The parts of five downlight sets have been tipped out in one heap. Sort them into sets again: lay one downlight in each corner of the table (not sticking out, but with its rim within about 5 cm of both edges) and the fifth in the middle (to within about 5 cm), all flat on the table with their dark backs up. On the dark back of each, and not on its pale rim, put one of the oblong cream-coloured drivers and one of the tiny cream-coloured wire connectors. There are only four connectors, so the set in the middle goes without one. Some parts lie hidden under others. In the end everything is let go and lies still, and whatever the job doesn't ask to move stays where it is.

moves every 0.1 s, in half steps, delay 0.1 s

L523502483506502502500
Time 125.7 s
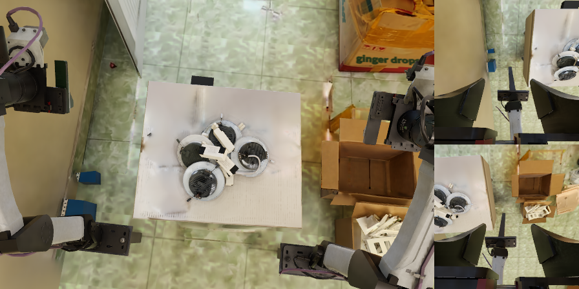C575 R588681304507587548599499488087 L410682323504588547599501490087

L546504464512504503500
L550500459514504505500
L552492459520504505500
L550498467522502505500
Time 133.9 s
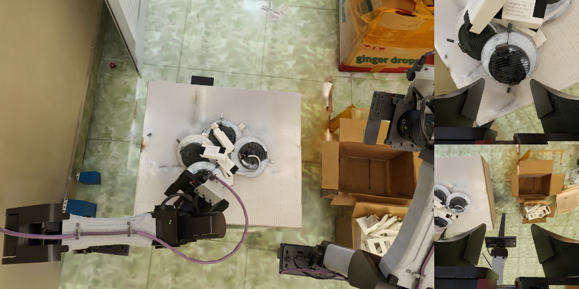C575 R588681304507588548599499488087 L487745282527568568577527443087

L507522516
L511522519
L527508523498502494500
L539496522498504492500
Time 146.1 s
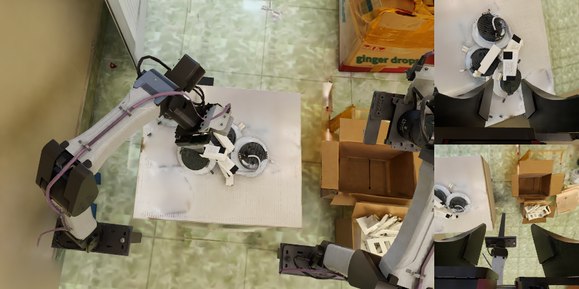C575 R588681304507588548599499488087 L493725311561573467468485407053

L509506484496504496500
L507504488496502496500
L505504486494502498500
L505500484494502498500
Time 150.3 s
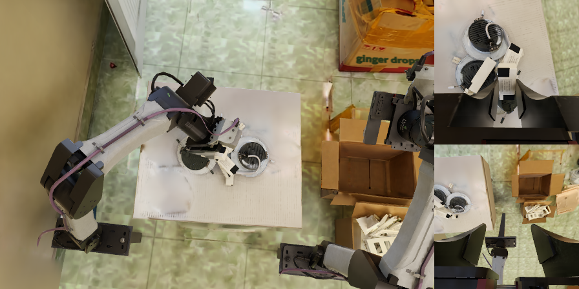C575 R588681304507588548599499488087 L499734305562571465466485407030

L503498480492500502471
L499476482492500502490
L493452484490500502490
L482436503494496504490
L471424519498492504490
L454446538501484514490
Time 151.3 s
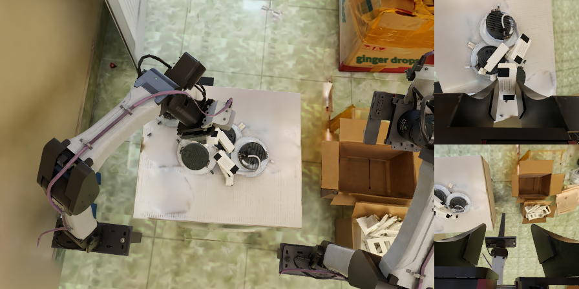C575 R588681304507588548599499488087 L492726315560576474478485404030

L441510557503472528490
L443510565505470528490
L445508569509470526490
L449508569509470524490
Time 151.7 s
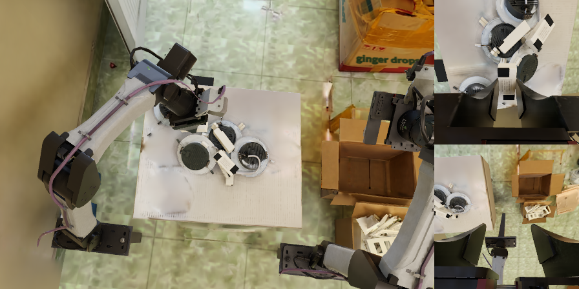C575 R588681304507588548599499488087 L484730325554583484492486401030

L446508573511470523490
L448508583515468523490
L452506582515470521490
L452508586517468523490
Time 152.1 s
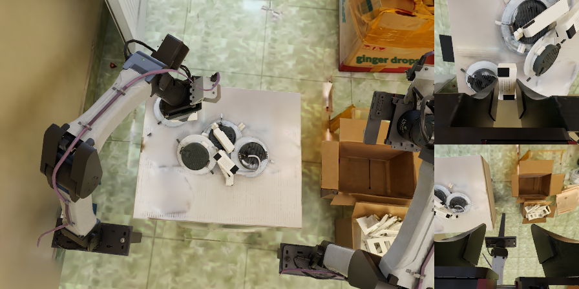C575 R588681304507588548599499488087 L477734335546589493506489401030

L452510586517468523490
L454508582517470521490
L457514568515474519490
L465516552511478515490
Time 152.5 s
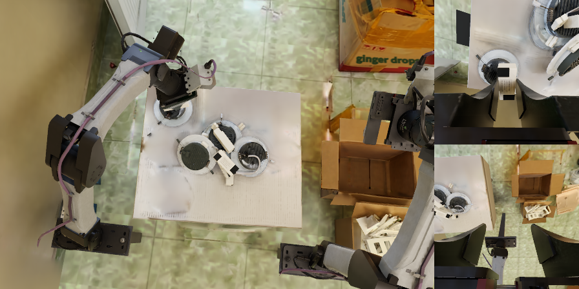C575 R588681304507588548599499488087 L471739344537593502519495402030

L472516541511482513490
L478512533508486510490
L483512523506490508490
L485514513504492506490
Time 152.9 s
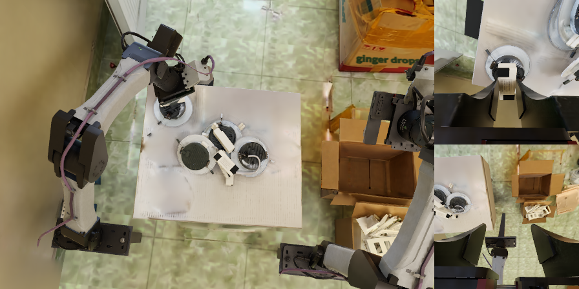C575 R588681304507588548599499488087 L469742348534594507524498403030

L484518505500494506490
L484520501498496506490
L486518501500496506490
L488518503500498506490
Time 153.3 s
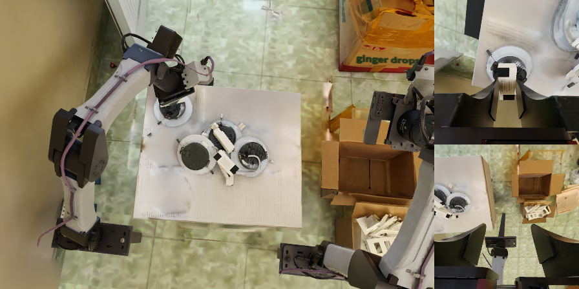C575 R588681304507588548599499488087 L469744348534594506524498403030

L490518502500500504490
L490510504
L490506504
L490504502
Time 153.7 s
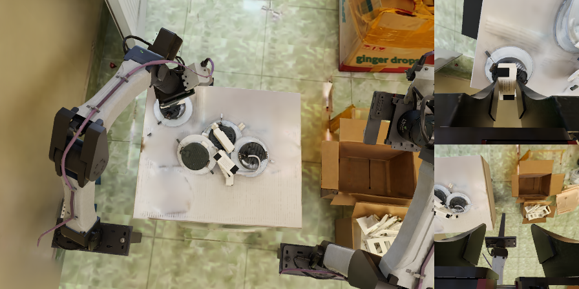C575 R588681304507588548599499488087 L468746348533594506524498403030

L490502502
L490502502
L488502503
L490502502
L490502502
L488502503
L488502503
L490502502
L490502502
L490502502
L490502502
L490502502
L490502502
L490502502
L492502500
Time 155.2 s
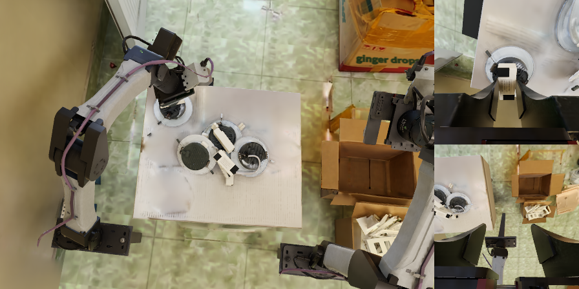C575 R588681304507588548599499488087 L468747348533594506524498403030

L494500500
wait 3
L498502502
L500504506
L503506512502500500490
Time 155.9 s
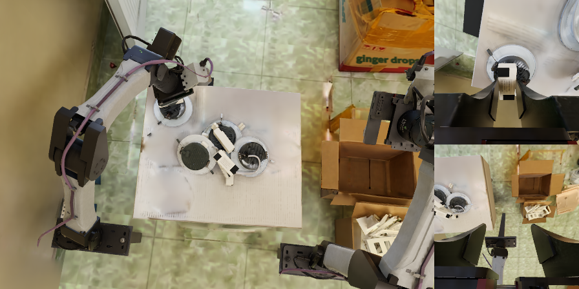C575 R588681304507588548599499488087 L467747349532594506524498403030

L505504520
L505500520506500498490
L505498520506500496490
L507500518506500496490
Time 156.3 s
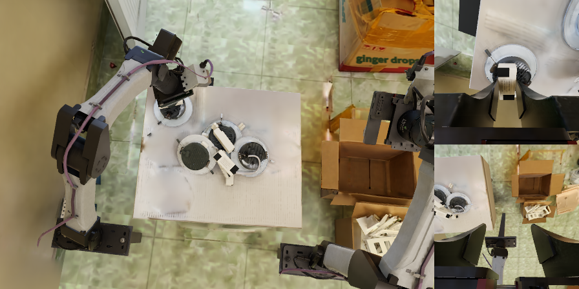C575 R588681304507588548599499488087 L467749348531595505524497403030

L505502516
L507502514504500498530
L507502512504500498530
L506502510504500498527
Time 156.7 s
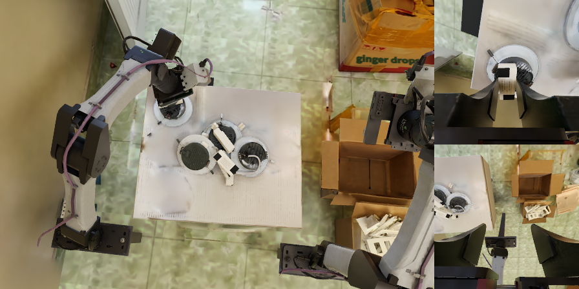C575 R588681304507588548599499488087 L467750349532595505524498403057

L506498510
L506496510
L504498508
L504498506
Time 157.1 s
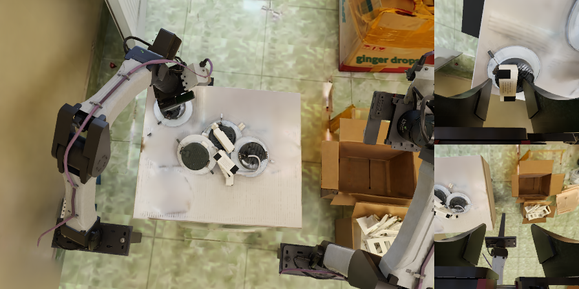C575 R588681304507588548599499488087 L467750350532595506524498403059

R470506497504492502500 L502474504502500498500
R440510493508482506500 L502454498500500500500
R442510493508482506500 L502452500
R432510499512480509500 L502434500502498498513
R428518508513480511500 L498428494502496498513
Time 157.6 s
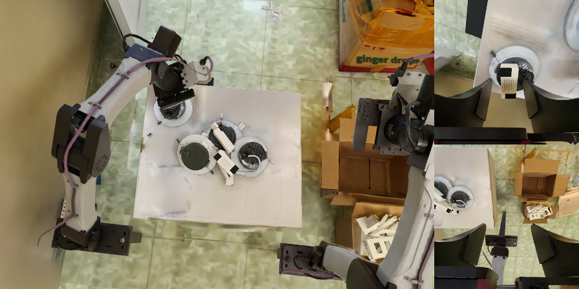C575 R581684303502587548600500496087 L467747351532594507524499403064

R414534510509476516500 L496418490502496496508
R432524511509480514500 L498422492504494496500
R439528515511480513500 L489420483502486492500
R439536513513478513500 L483420473502478490500
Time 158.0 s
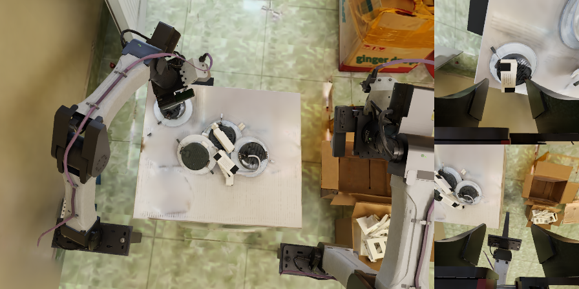C575 R571690303493588548600504507087 L466744350531595505525497403071

R426550512511474515500 L474418461499470486500
R442530511511480513500 L482434463497474488500
R445528517513480511500 L486442469497472486506
R443536517515476511500 L491444472499470482506
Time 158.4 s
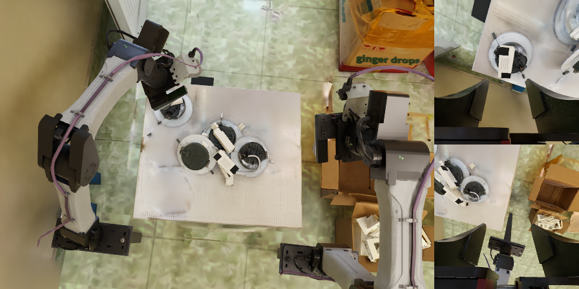C575 R564699303484587547598508517087 L462736347533594510536497407073

R432552511513472513500 L486440469499466478500
R428556512511468513500 L485430471503464476500
R429554518513468513500 L489422477505464474500
R427552520515466513500 L491426474505464474500
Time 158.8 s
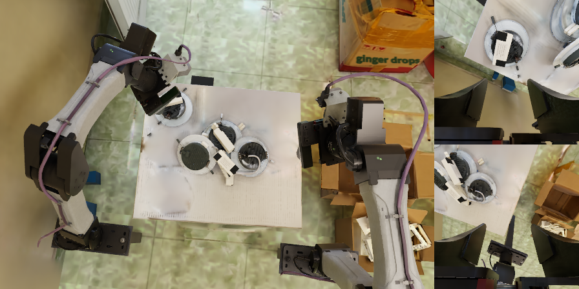C575 R555710303475586543595513530087 L456732342535593512550492414077

R429554520515466513500 L491432472503464474505
R429554520513466513500 L490438468501466474505
R429556520513468513500 L490438468501466474500
R443544517509474512500 L499444476501474478500
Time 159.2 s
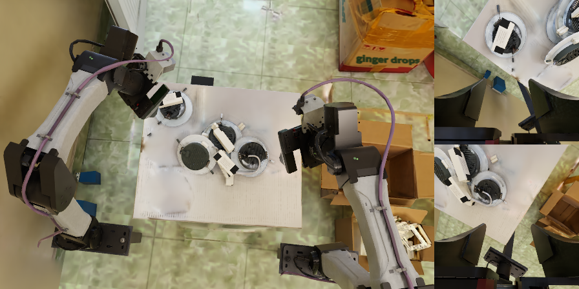C575 R546721304465584541589516543087 L451727337538591517564488424081

R441550515507474512500 L499444474501474478500
R437554515507472512500 L494444468499472478500
R428566512505468512500 L488444459495468478500
R442550507503474512500 L492446466497474480500
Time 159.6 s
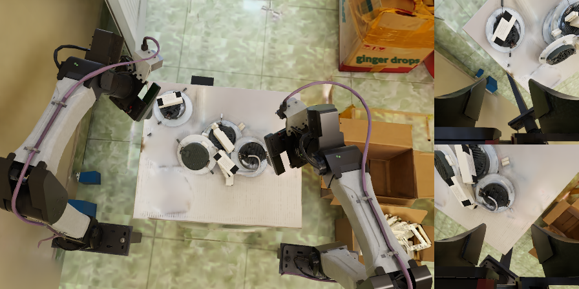C575 R538730305458583537583518553087 L448723335540589521572483433081

R440538509505476512500 L490446456495472480500
R436528509507478514500 L487450447489470481500
R432532505507476512500 L485450441489468481500
R450526500502482510500 L494456454491478482500
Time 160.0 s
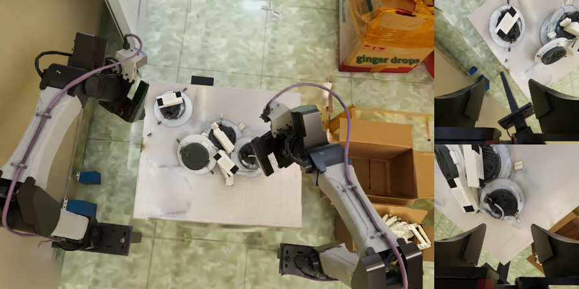C575 R531736306452581533577520561087 L444718331541588525580478445081

R466520504502490508500 L494462458493476482506
R476516505502496506500 L492470462495476480506
R478520501 L488472465495474480500
R480520497 L497468472499480482500
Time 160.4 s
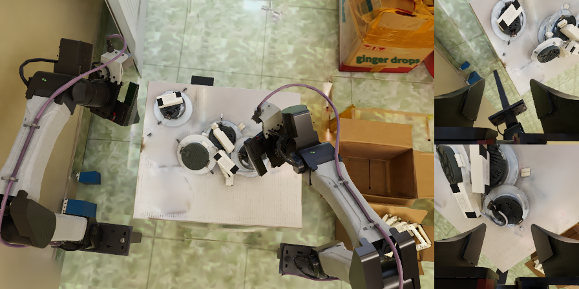C575 R528738307450580533575520563087 L440716327541587527586473456086

R486518497 L503474480501484484500
R488516497496500502500 L505482480501488484500
R490516496 L503488482503488484500
R492516494496502500500 L503484488507488486500
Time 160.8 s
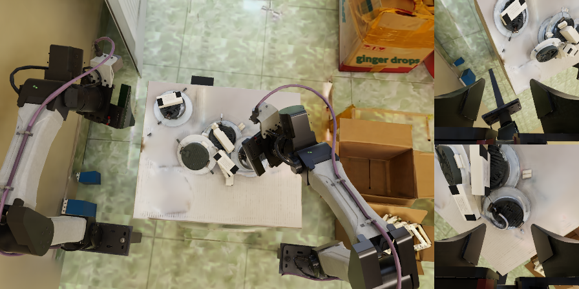C575 R527739307450580533575520563087 L438717325541587527587470462086

R494516496 L504482494509488486500
R494514496 L508478500511490485500
R496514496 L510476504511492487500
R496514494 L514472503511496487500
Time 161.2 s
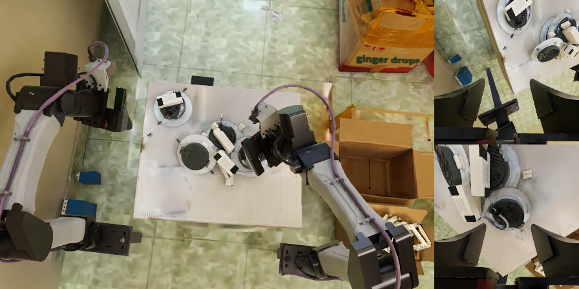C575 R527740308450580533575520563087 L436718323541586529589468467086

R496514494 L516470503511498489500
R496512494 L516472501511498489500
R496508498 L514472501511498489500
R498508498 L514472501509498490500
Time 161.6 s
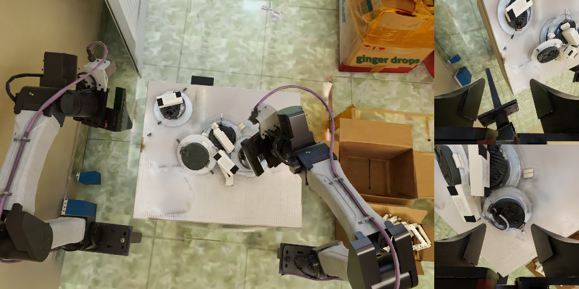C575 R527741307450580533575521563087 L436718323541586529589468467086

R498508496 L514472501509498490500
R498508496 L516472501509498490500
R498508496 L514472501509498490500
R498508496 L514472501509498490500
R498508496 L514472501509498490500
R498506498 L514472501509498490500
R498506498 L514472501509498490500
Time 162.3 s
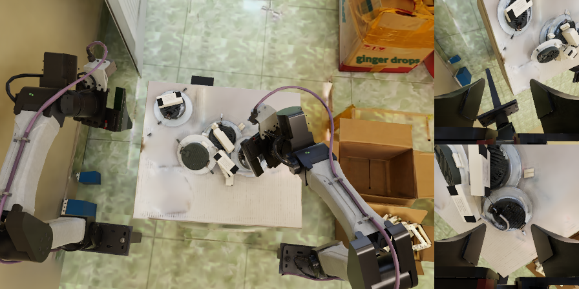C575 R527741307450580533575521563087 L436718323542586530589468467086

R500504498 L512476501510500492500
R500504500 L510484502508500494500
R500504498 L506494502
R500504498 L504500502
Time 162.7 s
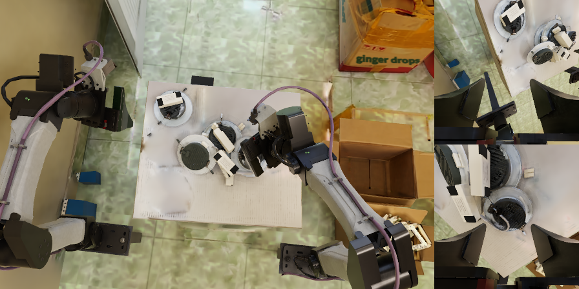C575 R526741307450580533575521563087 L438715323545583533588466466086

R500504500
R500504498
R500504498
R500504500
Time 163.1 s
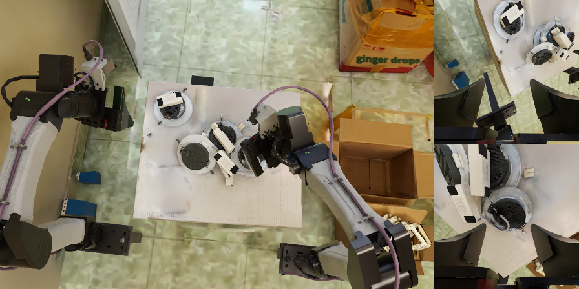C575 R526741307450580533575521563087 L438715323545583534588466467086

R500504498
R500504498
R500504500
R500504498
R494512500502496498500
R488520503506488498500
R486530505506488498500
R486534505506490498500
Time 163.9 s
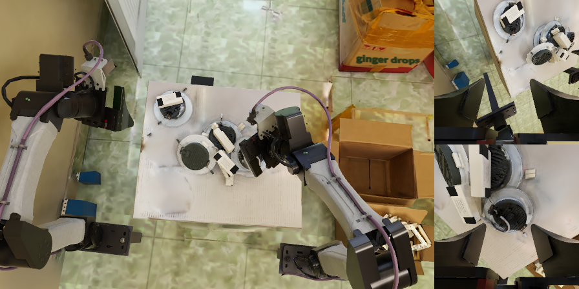C575 R525743307450580532574521564087 L438715323545583534588466467086

R486532507506494498500
R486530509506496500500
R489526511
R491522510
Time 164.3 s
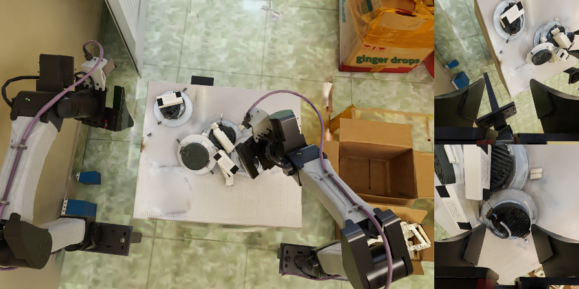C575 R524749307449580531572520566087 L438715323545583534588466467086

R492514508
R494508506502500500500
R496506504502500500460
R498506502500500498460
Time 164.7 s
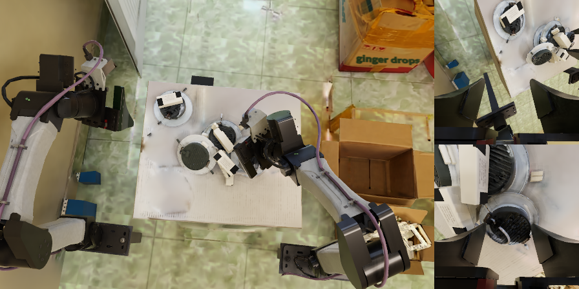C575 R523750308449580532572519567076 L438715323545583534588466467086

R498504500500500498460
R498504500500500500460
R498504500500500500460
R513490511
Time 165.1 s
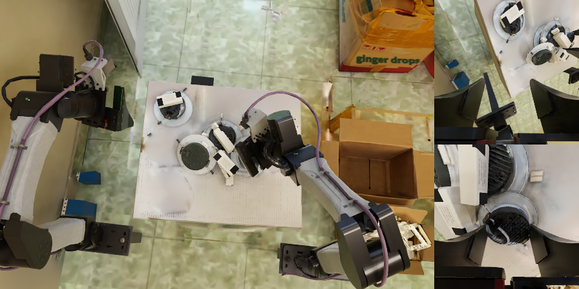C575 R523750308449580532572519567076 L438715323545583534588466467086

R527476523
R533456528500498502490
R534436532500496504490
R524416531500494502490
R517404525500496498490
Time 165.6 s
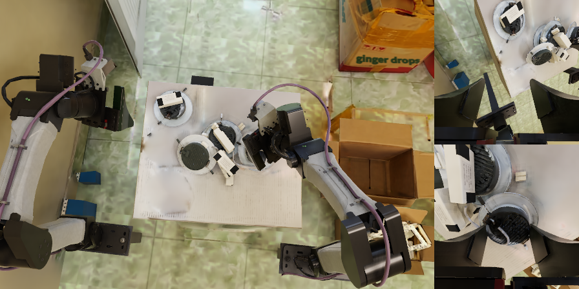C575 R529745313451581534575518564076 L438715323545583534588466467086

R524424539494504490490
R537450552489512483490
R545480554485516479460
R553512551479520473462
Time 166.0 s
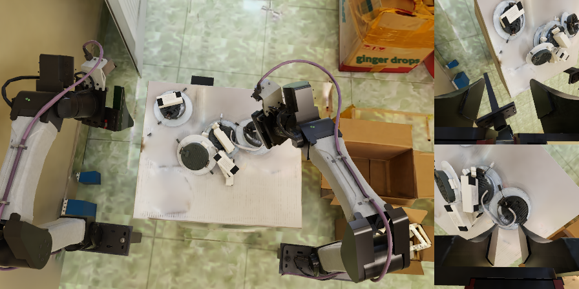C575 R530733324455582536577515561034 L438715323545583534588466467086

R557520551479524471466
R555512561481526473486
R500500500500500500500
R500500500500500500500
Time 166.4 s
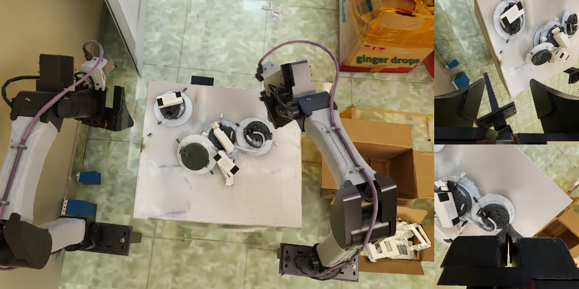C575 R536737333467588534584511553000 L438715323545583534588466467086

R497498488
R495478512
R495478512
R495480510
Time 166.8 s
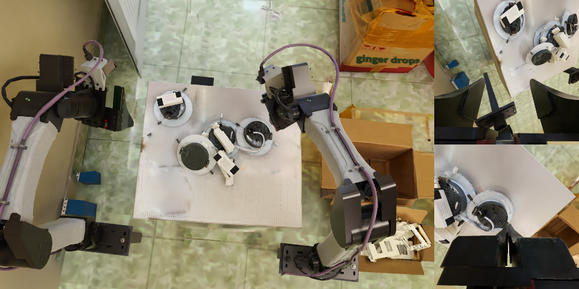C575 R536739330468589532584511553000 L438715323545583534588466467086

R495480510
R494456506
R494430504502498506500
R482422491497496516540
R469426472489492529540
R466468460484492531540
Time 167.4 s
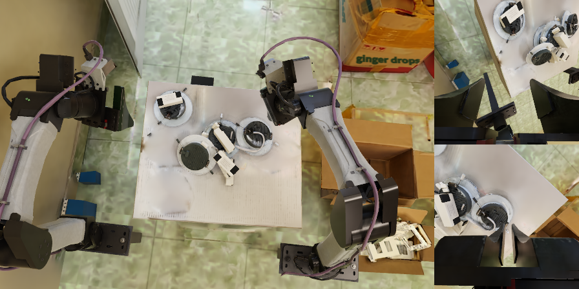C575 R534733332464588532583514555039 L438715323545583534588466467086

R468492460484492531540
R472506467489494527540
R479516471489496523524
R481510481493498520506
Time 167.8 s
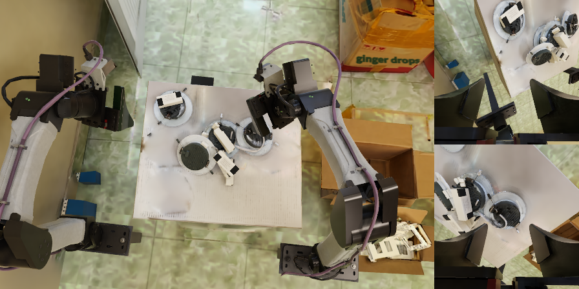C575 R531735327456586524579525556083 L438715323545583534588466467086

R484502495499500516500
R488504499501500512500
R490506498498500510500
R490508496498500508500
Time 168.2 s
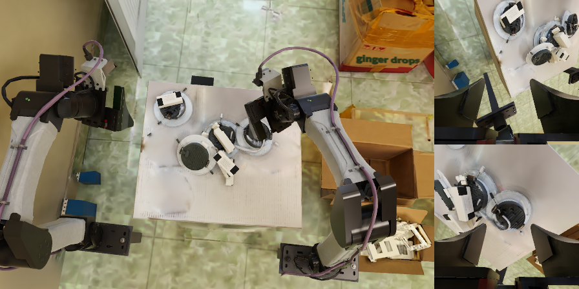C575 R529738326452585523578529555086 L438715323545583534588466467086

R490504496498500508500
R492510494498500504500
R496510496
R498508496
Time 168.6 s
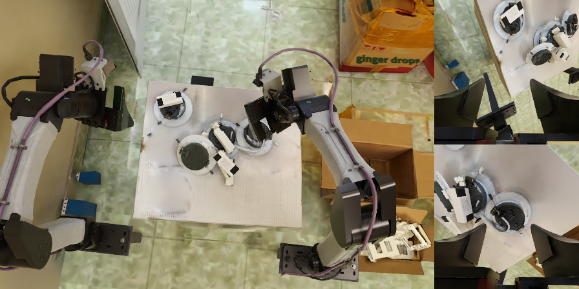C575 R529739326452584524578529555086 L438715323545583534588466467086

R498506496
R498504496
R498504496
R498504494
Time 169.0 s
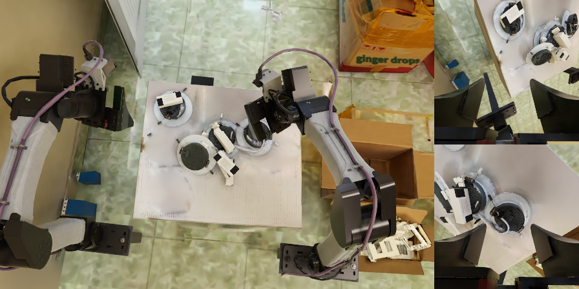C575 R529739326452584525578529555086 L438715323545583534588466467086

R498504494
R498504494
R498504496
R498504496
R498502496
R498504496
R498502496
R498502496
R498504496
R498504496
R498502496
R498502496
R498504496
R498504496
R498504496
R498502496
R498502496
R496502496
R496504494
R498502496
R497522486492500500500
R495542476488500499500
R491550476490500498500
R487546483494500500500
R484534495
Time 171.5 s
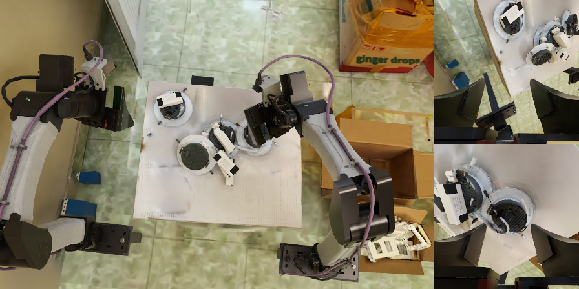C575 R529746323453586520579531553086 L438715323545583534588466467086

R482528503
R484524505
R486522503
R490514500
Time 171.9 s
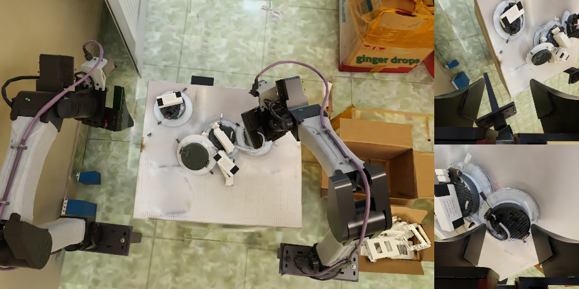C575 R527750323452585521579531553086 L438715323545583534588466467086

R492510500
R494506498500498498460
R494506498498498498460
R494504496498498498460
